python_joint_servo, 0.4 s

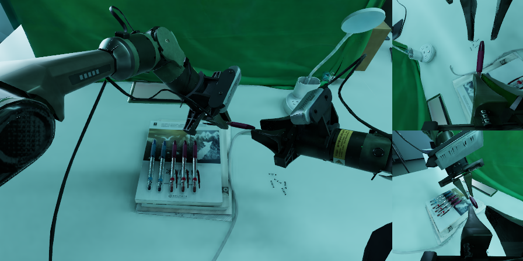R joints 14 86 -36 -67 -39 45, 338 -88 171, 58 72 -39, 77 -63 -1, 30. L joints -29 117 -97 -36 58 114, 386 -18 144, 5 -63 -77, -82 42 -40, 8. Camera 5 53 518, 68 -2 -73, 2 -100 4
right.servo_j([0.238, 1.501, -0.634, -1.170, -0.681, 0.785])
right.gripper.move(0.030)
left.servo_j([-0.512, 2.035, -1.701, -0.627, 1.016, 1.985])
left.gripper.move(0.008)

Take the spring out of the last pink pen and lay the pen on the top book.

right.servo_j([0.303, 1.586, -0.688, -1.062, -0.655, 0.706])
right.gripper.move(0.024)
left.gripper.move(0.000)
